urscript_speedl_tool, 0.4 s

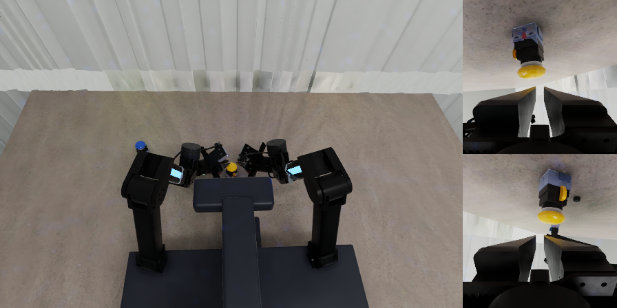R 25 923 564, -78 49 39, -39 12 -91, 10. L -25 930 563, 73 51 46, -47 -11 88, 10. Camera 1023, -1 84 55, 100 1 0

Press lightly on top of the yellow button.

speedl(in_tool([0.001, 0.000, 0.001, 0.00, 0.00, 0.00]), a=5) # right
rq_move(225) # right
speedl(in_tool([0.002, 0.000, 0.001, 0.00, 0.01, 0.00]), a=5) # left
rq_move(225) # left
